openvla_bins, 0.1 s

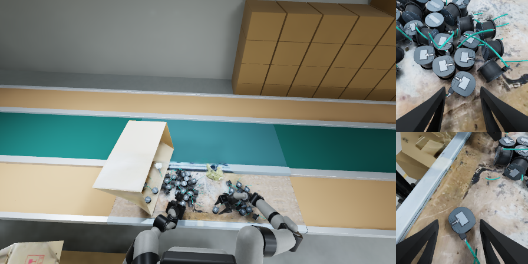R 121 458 1122, -75 61 26, -35 -69 63, 55. L -102 436 1123, 29 0 96, 90 33 -27, 46. Camera 1165, 2 -68 -74

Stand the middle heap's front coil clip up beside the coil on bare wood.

129 127 127 128 128 128 158 128 130 130 127 127 128 133
